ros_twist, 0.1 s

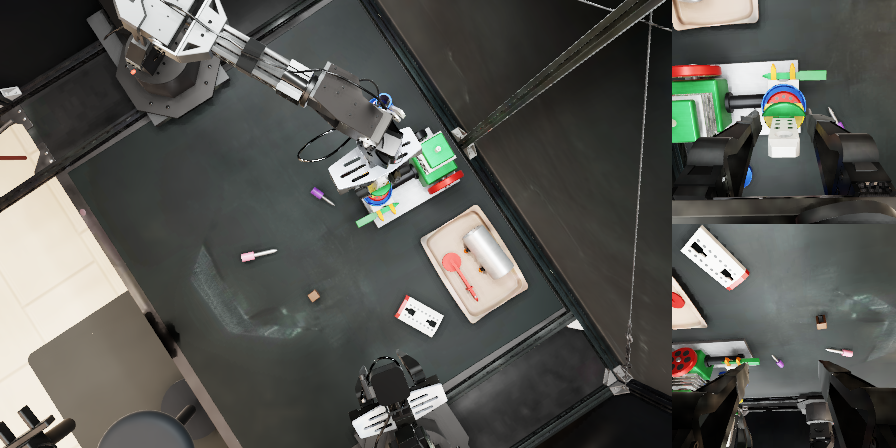R 43 -246 195, 11 56 -82, -99 17 -2, 58. L 210 11 173, -2 -24 -97, -99 11 0, 40. Camera 92 -31 1059, 2 3 -100, 84 -55 0

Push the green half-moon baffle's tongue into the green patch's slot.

right_twist: {linear: {x: 0.000, y: 0.000, z: 0.000}, angular: {x: 0.00, y: 0.00, z: 0.00}}
right_gripper: {position: 0.057}
left_twist: {linear: {x: -0.004, y: 0.003, z: -0.002}, angular: {x: 0.00, y: 0.00, z: 0.00}}
left_gripper: {position: 0.053}
